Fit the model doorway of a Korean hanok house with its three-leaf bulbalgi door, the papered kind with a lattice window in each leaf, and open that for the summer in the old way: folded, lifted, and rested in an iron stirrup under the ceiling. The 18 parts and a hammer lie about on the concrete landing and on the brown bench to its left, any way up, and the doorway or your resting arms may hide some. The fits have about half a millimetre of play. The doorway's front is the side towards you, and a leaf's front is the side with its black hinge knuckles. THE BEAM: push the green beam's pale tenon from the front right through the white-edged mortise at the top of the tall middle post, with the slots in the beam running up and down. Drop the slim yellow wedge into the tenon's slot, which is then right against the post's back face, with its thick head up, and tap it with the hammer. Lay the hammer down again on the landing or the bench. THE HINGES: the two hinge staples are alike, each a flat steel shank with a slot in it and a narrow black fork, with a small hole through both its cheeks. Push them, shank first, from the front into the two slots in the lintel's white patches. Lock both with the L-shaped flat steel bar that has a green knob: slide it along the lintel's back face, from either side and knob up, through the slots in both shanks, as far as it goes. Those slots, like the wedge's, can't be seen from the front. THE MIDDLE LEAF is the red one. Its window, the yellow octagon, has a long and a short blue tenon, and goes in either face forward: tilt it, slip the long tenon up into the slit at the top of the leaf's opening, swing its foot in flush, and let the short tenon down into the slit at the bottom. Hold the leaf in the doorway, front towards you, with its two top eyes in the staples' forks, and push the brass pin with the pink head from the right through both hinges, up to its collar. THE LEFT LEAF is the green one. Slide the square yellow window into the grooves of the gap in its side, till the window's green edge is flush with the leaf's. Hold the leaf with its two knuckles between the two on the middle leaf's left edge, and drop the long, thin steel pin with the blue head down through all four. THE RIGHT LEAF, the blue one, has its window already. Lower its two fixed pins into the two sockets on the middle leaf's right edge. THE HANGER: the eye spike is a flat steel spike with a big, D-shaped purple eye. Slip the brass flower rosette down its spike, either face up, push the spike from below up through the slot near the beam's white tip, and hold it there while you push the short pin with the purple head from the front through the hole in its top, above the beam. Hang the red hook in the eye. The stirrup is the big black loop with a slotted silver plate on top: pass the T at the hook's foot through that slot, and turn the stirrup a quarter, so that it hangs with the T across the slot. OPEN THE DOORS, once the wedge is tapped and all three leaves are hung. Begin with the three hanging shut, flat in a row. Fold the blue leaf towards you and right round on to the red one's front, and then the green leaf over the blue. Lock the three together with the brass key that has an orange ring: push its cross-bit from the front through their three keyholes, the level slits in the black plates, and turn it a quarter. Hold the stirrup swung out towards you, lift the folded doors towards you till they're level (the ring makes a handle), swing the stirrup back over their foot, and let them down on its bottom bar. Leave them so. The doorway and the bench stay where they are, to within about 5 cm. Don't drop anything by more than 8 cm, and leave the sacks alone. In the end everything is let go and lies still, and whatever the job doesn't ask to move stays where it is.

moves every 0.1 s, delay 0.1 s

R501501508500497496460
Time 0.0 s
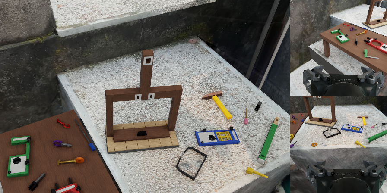C543 R608687340460558571587501549102e620651200 L387688322528559575594497467102e395653182

R502503516500495492460
R503506534500489483460e534472540
R505509549500485476460e542465560
R504510558500482473466
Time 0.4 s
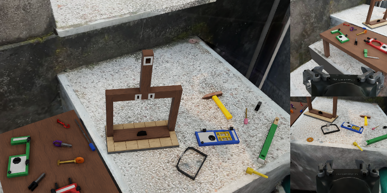C543 R609689350464565566580486558057e628645211 L387688322528559575594497467102e395653182

R505510561500481472478
R505510563500481471491
R505510563500481471500
R504509563500481472500
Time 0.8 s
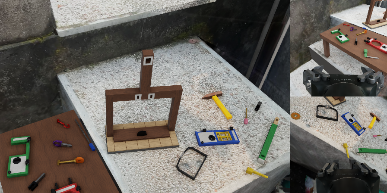C543 R614693375479579557549458577029e642637243 L387688322528559575594497467102e395653182

R504509564500481472500
R504510563500481472500
R504510563500481472500
R505511562500482472500
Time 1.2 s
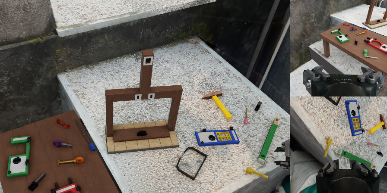C543 R617696402499585553504447585029e642635275 L387688322528559575594497467102e395653182

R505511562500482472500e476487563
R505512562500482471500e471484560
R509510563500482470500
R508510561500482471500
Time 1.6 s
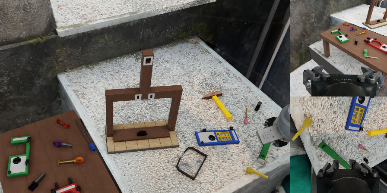C543 R620700428520581555459456580029e632632300 L387688322528559575594497467102e395653182

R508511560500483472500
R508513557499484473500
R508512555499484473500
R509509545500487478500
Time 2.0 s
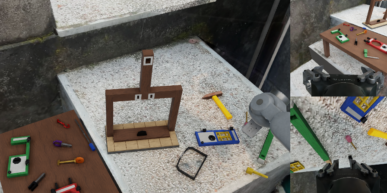C543 R622703453536570562426481564029e618631320 L387688322528559575594497467102e395653182

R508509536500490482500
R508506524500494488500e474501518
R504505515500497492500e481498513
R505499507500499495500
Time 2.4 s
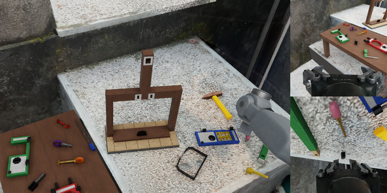C543 R623707466542562567415500553029e606633330 L387688322528559575594497467102e395653182

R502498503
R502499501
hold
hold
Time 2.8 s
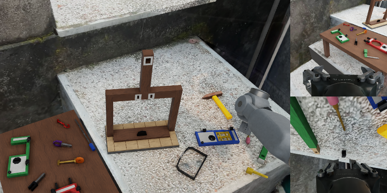C543 R624706467543560567415502553029e604633332 L387688322528559575594497467102e395653182

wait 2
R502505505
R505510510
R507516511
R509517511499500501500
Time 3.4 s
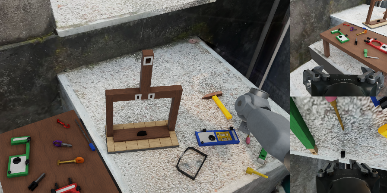C543 R625708470543560567415502552029e601635333 L387688322528559575594497467102e395653182

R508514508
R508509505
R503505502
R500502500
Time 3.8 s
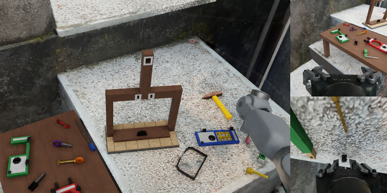C543 R628713473542561567415502552029e596640336 L387688322528559575594497467102e395653182

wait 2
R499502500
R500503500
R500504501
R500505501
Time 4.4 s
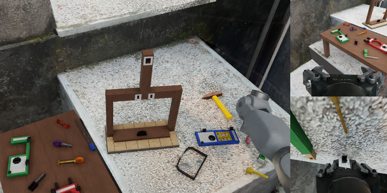C543 R628714473542561567415502552029e595641336 L387688322528559575594497467102e395653182

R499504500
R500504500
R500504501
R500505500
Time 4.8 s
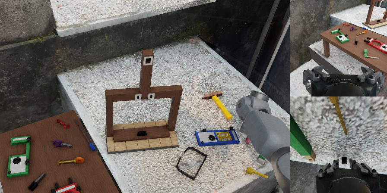C543 R628715474542561567415502552029e594641337 L387688322528559575594497467102e395653182

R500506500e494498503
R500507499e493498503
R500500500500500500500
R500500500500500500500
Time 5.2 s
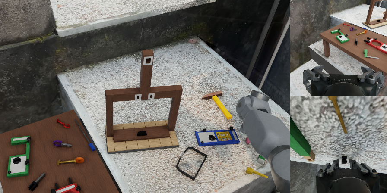C543 R629715475542561567415501553029e593641338 L387688322528559575594497467102e395653182

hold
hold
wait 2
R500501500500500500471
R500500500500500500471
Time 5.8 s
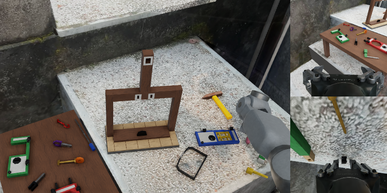C543 R628715475542561567415501553024e593641338 L387688322528559575594497467102e395653182

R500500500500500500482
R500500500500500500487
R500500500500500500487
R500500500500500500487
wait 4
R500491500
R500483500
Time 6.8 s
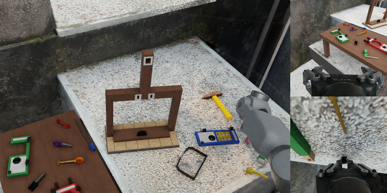C543 R628715474542561567415501552014e593640338 L387688322528559575594497467102e395653182

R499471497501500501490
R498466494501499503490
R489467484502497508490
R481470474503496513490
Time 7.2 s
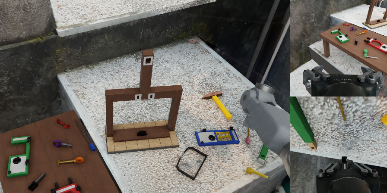C543 R627704472540561568414498552014e600632334 L387688322528559575594497467102e395653182

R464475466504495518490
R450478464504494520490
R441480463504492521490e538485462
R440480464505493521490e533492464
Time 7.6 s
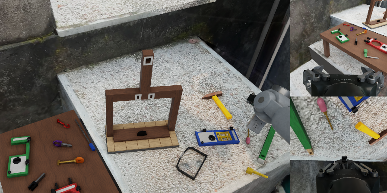C543 R613695460519564574415474545014e618623319 L387688322528559575594497467102e395653182

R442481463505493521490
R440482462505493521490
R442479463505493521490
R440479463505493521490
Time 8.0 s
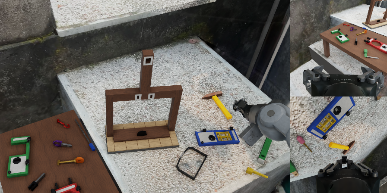C543 R590688446493560580423446534014e629623305 L387688322528559575594497467102e395653182

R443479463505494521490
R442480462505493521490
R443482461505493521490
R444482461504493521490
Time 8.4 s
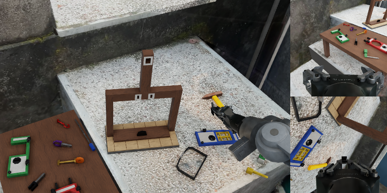C543 R566679432469547583441423522014e635627295 L387688322528559575594497467102e395653182

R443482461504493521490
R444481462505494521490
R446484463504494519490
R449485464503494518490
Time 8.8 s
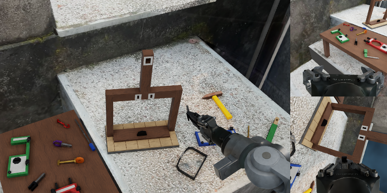C543 R543672418450528582465407511014e638631290 L387688322528559575594497467102e395653182

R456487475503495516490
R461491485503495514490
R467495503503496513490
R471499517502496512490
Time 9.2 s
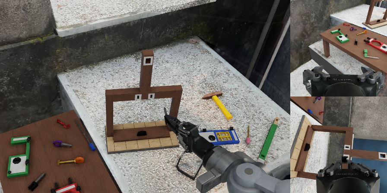C543 R525667410440510579487401503014e636633294 L387688322528559575594497467102e395653182

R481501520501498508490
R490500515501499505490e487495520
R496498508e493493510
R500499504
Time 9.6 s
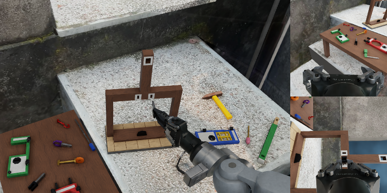C543 R518667416436502577498400501014e631634304 L387688322528559575594497467102e395653182

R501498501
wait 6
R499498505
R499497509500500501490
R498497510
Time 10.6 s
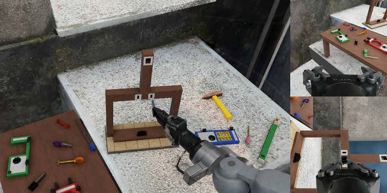C543 R518667418436502577498400501014e630633305 L387688322528559575594497467102e395653182

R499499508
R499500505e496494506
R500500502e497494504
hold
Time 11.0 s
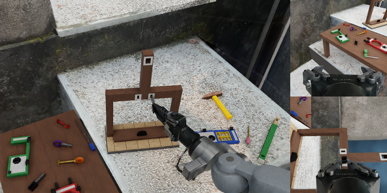C543 R518666420436501577499400501014e629633307 L387688322528559575594497467102e395653182

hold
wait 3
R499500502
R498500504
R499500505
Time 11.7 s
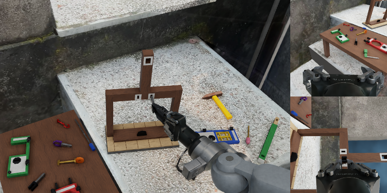C543 R517666421436501577499400501014e628632308 L387688322528559575594497467102e395653182

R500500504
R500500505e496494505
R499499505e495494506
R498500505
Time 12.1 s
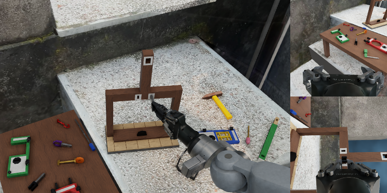C543 R517666422436501577499400501014e627631309 L387688322528559575594497467102e395653182

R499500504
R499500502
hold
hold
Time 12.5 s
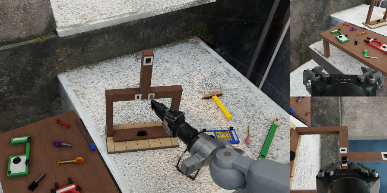C543 R517666424436501577499400500014e626630310 L387688322528559575594497467102e395653182

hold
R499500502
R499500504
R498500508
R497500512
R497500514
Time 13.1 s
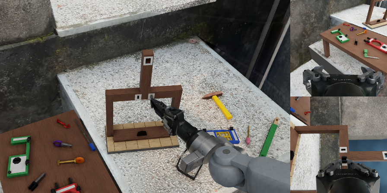C543 R517666426436501577499400500014e625630312 L387688322528559575594497467102e395653182

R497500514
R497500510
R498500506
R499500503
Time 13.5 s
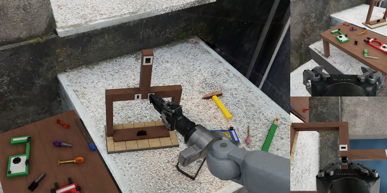C543 R516666430436501577499400500014e623630315 L387688322528559575594497467102e395653182

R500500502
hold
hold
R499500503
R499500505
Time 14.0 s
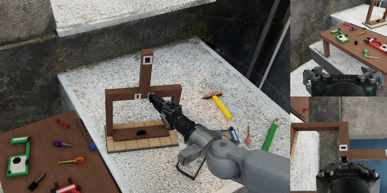C543 R515666431436501577499400500014e623630315 L387688322528559575594497467102e395653182

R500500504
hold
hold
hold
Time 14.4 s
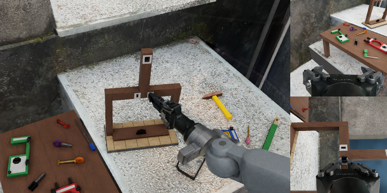C543 R515666432436501577499400500014e622630316 L387688322528559575594497467102e395653182

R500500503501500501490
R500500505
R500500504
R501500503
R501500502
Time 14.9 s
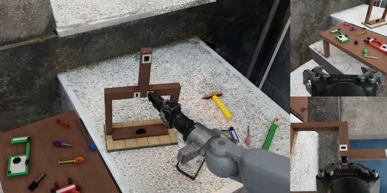C543 R515666432436500576500400500014e622631316 L387688322528559575594497467102e395653182

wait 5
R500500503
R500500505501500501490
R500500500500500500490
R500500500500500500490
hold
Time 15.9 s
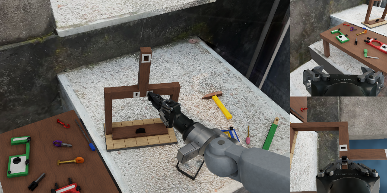C543 R515666433435499576500400499014e621631317 L387688322528559575594497467102e395653182

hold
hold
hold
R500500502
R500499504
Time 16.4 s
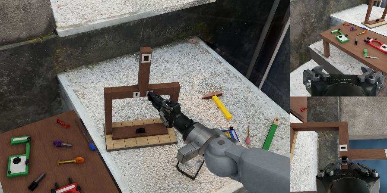C543 R515666433435499576501400499014e621631317 L387688322528559575594497467102e395653182

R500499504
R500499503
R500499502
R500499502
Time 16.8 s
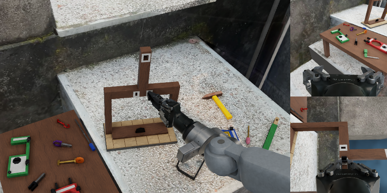C543 R514666433435499576501400499014e621631317 L387688322528559575594497467102e395653182

R500499502
R500499502
hold
hold
hold
R501500501
R501500500
R501500500500500500514
R501500500500500500506
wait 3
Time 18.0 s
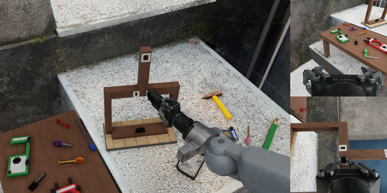C543 R514666433435499576501400499020e621631317 L387688322528559575594497467102e395653182

hold
R501500498
R502500496
R501500495
R500500496e500494500
R499500497e499494501
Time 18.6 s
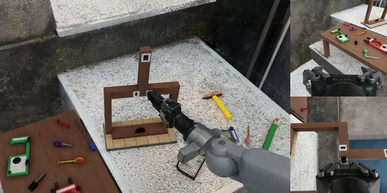C543 R515666433435499576501400499020e622631316 L387688322528559575594497467102e395653182

R499500499
R497500498500500500480
R498500499500500500480
R497500498500499500487
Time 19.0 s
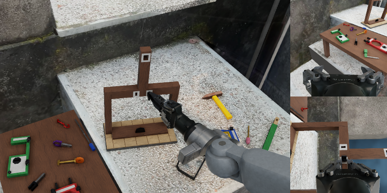C543 R515666432436499577501400499014e622630316 L387688322528559575594497467102e395653182

R498500499500499500487
R498500499500499500487
R498500498
R498500498
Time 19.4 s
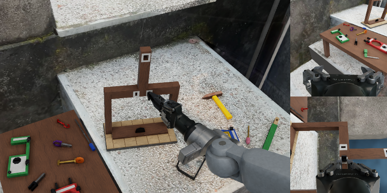C543 R515666432435499576501400499014e621630316 L387688322528559575594497467102e395653182

R498500499
R498500499
R497500498
R497500498
R498500499
R498500499
R498500498
R497500498
R498500499
R498500499
R497500498
R498500498
R498500499
R498500499
R498500498
R497500498
R498500499
R498500499
R498500498
R498500498
R498500499
R498500499
R498500498
R497499500500501500490
R497499503
R496499502
R497499500
R500500500
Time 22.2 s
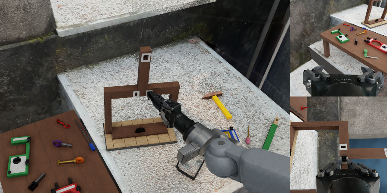C543 R515666433436499577500400499014e621630317 L387688322528559575594497467102e395653182

hold
R500500499
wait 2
R500500499500500500514
R500500499500500500513
R500500499500500500511
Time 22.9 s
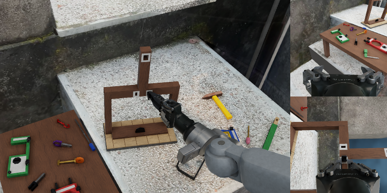C543 R515666433436499577500400499018e621630317 L387688322528559575594497467102e395653182

hold
hold
hold
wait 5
R505500495 L503502504500500500460
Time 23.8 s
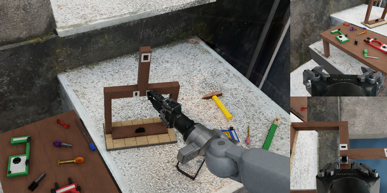C543 R515666433436499577500400499025e622630316 L387688322528559575594497467102e395653182

R510499490 L506503508500501500460
R517500483 L516506517500503500460e486483506
R521499477 L521509524501503500460e480478510
R533501479497505499500 L528515529500504500469
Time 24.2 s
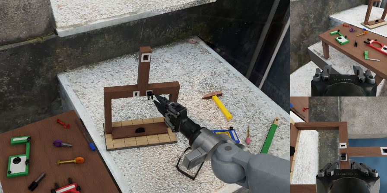C543 R520666428436499577500400499025e626630311 L390690328529559576594498466054e391650185

R542502484495509498500 L532516534500504500483
R552501486493512497500 L534515536501505500495e468487529
R559502488492514497500 L534515535501505500500e466481533
R562500488492515497500 L532518534499505500500
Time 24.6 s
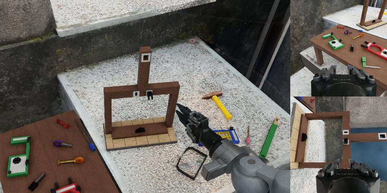C543 R540668421448508585496400508025e635629295 L402695342533558575592499461031e380646195

R561502488492515497500 L533516534500505500500
R561500489492515497500 L530515535501504500500
R562501489492515497500 L529515535500504500500e473488549
R560499490493515497500 L525514531500504500500e477486547
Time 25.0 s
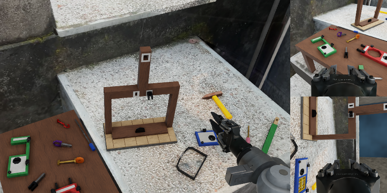C543 R566670415469522593495403522025e642631277 L416702356537557573589499455030e368643213

R558499490493514497500 L521514527500503500500
R546497492494511497500 L516512521500502500500
R539497494496510498500 L514508517
R524496497498506498500 L508506511
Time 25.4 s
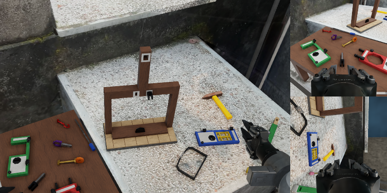C543 R588672410489533594496406533025e644635264 L425706366540557572587500451030e362639230

R515498498498504499500 L505504507
R507497500 L501502504
R502497500
hold
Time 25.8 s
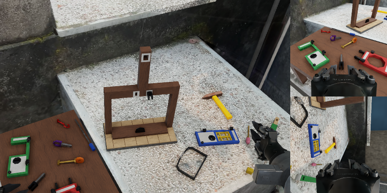C543 R594671409494536593496407536025e644636262 L427707369540557572587500451030e361638234

hold
hold
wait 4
L502506504
L505512509
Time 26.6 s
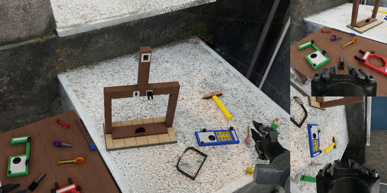C543 R594671409494536593496407536025e644636262 L427708369540557572587500451030e361638236

L505516510
L504517510
L503514507
L502511504
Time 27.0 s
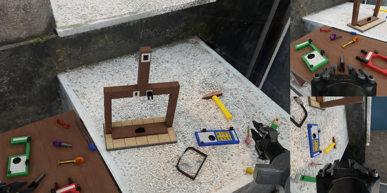C543 R594671409494536593496407536025e644636262 L430713373540556572587500451030e360636243

L500505501
L500502500
hold
hold
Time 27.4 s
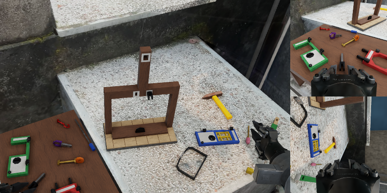C543 R594671409494536593496407536025e644636262 L430715374540557572587500451030e360636246

L500502499
L500503500
L500504500
L500504501
L500504500
L500504500
